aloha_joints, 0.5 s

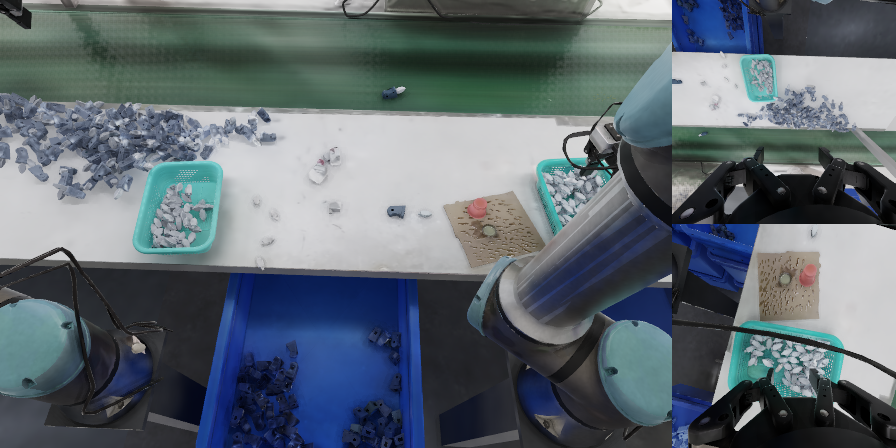R joints 53 -94 132 -128 -90 38, 381 -503 90, 0 0 -100, 96 27 0, 61. L joints 73 -127 112 -102 -81 -16, 368 455 425, 47 2 -88, -2 100 1, 88. Camera -118 -16 750, 51 3 -86, 4 -100 -1
[1.279, -2.211, 1.961, -1.788, -1.421, -0.272, 1.00, 0.933, -1.640, 2.310, -2.237, -1.573, 0.665, 0.69]

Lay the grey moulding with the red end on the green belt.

[1.279, -2.211, 1.961, -1.788, -1.421, -0.272, 1.00, 1.407, -1.422, 2.075, -2.222, -1.572, 0.822, 0.69]
